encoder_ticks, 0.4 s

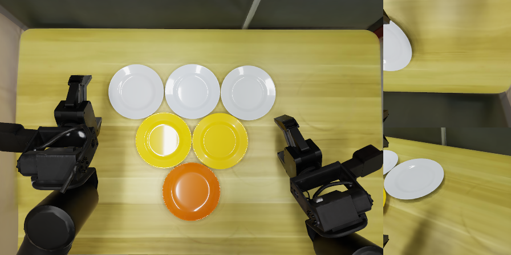R joints 36 -27 5 -135 -107 -2 -50, 309 -201 92, 61 22 -76, -72 -27 -65, 100. L joints 16 24 -18 -129 97 -29 63, 388 221 112, 65 0 -76, 76 0 65, 100. Camera 295 4 703, 4 -1 -100, 1 -100 1
2455,1743,2109,515,833,2022,1478,100,2229,2325,1838,578,3155,1721,2767,100

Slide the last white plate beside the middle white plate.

done
